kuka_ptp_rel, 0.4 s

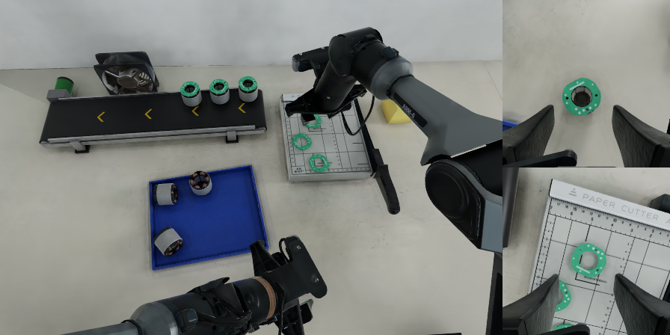R joints 17 133 -112 1 62 1, 493 -149 45, 19 4 -98, 26 -96 1, 53. L joints -69 104 -45 0 1 0, 148 -71 30, 20 -53 -82, -93 -37 1, 57. Camera 89 9 589, 46 -2 -89, -4 -100 0

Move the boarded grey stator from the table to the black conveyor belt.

R: PTP_REL {A1 -0.69, A2 1.87, A3 -3.49, A4 0.61, A5 1.26, A6 -1.46}
R: GRIP(52.9)
L: GRIP(57.8)
